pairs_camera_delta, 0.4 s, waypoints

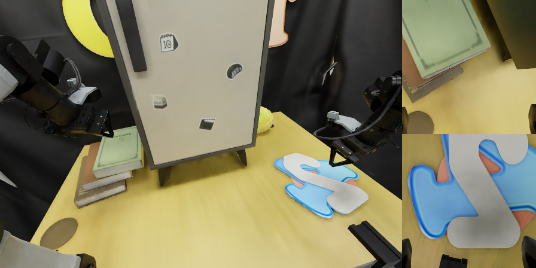R 424 68 524, -7 67 74, 89 -29 35, 91. L -297 -2 483, 11 47 88, 99 1 -13, 98. Camera 550, -7 -83 -56

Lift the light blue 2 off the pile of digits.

R: position x=-7 y=+42 z=+100 rotation rx=-3.4 ry=-25.3 rz=-18.3 grip=-1
